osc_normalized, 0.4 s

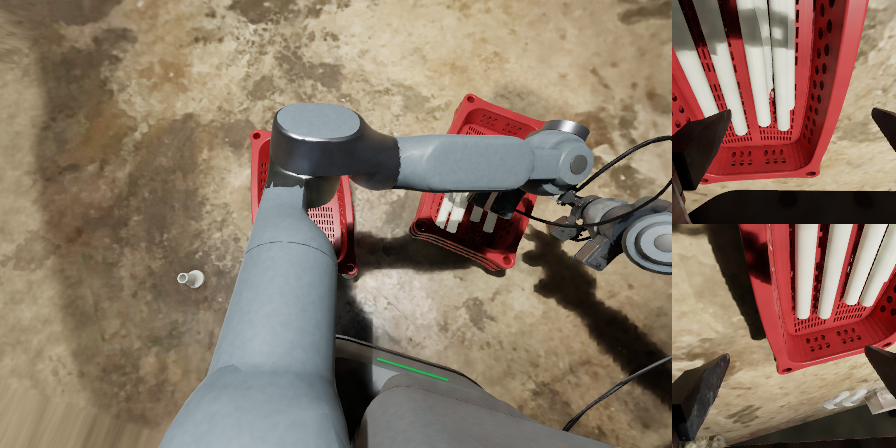R 527 -242 223, 59 8 -80, 15 97 20, 100. L 518 -48 221, 35 1 -94, 14 99 6, 101. Camera 156 204 903, 22 6 -97, 26 -97 0

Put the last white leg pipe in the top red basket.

done
